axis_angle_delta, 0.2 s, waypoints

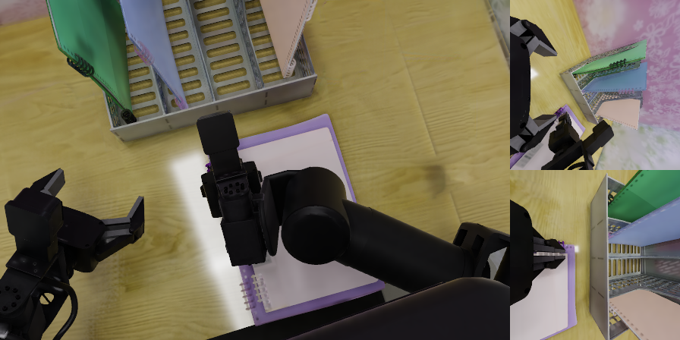R 335 21 31, 54 0 -84, -2 -100 -1, 7. L 332 182 157, 70 -48 -53, -57 -82 -1, 106. Camera 154 27 839, 20 -6 -98, -28 -96 0

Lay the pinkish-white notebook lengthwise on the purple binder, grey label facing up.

right position: -0.1 0.0 -0.3; rotation: -0.90 0.00 0.44 0.3; gripper: 0.0
left position: 0.0 0.0 0.0; gripper: 10.7
